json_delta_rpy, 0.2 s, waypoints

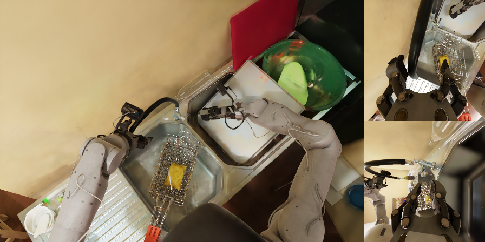R 511 -377 228, 67 69 -27, 0 -36 -93, 24. L 540 -93 391, 26 -58 -77, -91 -42 0, 86. Camera 169 12 1305, 31 -25 -91, -63 -78 0

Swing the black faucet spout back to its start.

{"right": {"position": {"x": 0.2, "y": 0.0, "z": 0.2}}, "left": {"position": {"x": -24.3, "y": -7.4, "z": 0.0}, "rotation": {"roll": -0.1, "pitch": -0.1, "yaw": 0.7}, "grip": 0.72}}
